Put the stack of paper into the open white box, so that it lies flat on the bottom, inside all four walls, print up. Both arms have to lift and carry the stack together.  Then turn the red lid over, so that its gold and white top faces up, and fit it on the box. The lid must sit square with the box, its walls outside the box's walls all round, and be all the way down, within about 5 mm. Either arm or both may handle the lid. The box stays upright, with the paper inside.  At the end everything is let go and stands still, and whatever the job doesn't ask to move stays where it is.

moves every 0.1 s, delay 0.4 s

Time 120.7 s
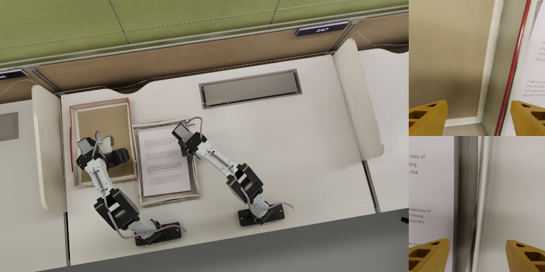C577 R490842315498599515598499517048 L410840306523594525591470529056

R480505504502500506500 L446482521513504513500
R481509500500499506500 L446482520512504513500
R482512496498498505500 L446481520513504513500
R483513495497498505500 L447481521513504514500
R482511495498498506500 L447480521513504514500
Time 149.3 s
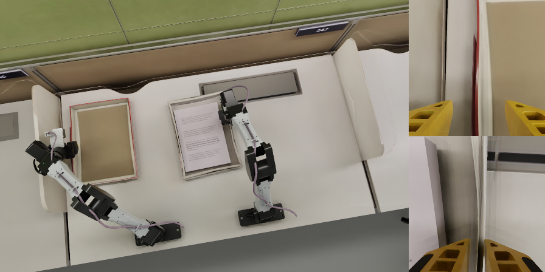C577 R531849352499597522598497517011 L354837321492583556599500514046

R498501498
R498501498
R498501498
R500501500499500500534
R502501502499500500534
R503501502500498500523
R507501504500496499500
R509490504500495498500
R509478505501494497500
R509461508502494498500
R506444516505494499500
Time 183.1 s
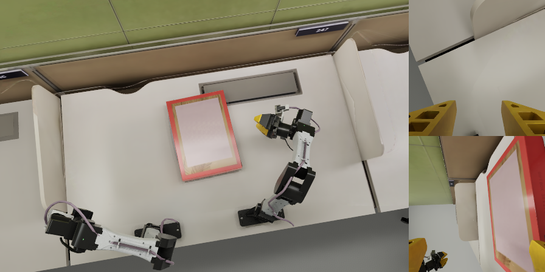C577 R557809336411525538524597493093 L388789241452587511526502596039

hold
hold
hold
hold
hold
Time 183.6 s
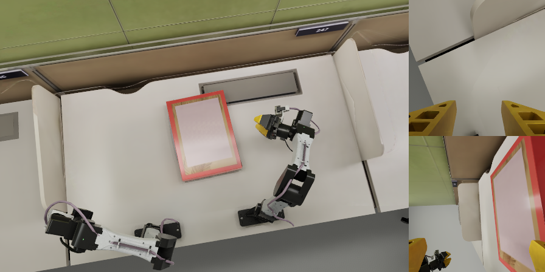C577 R557807335411523538523597493093 L388789241452587511526502596039

hold
hold
hold
hold
hold
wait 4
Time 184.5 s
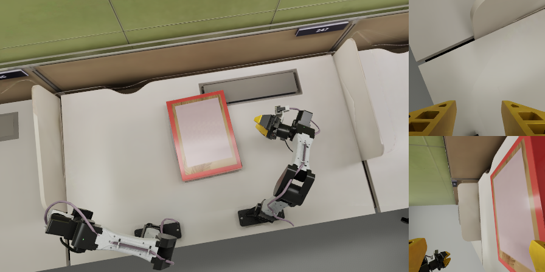C577 R557807335411523538523597494093 L388789241452587511526502596039

done
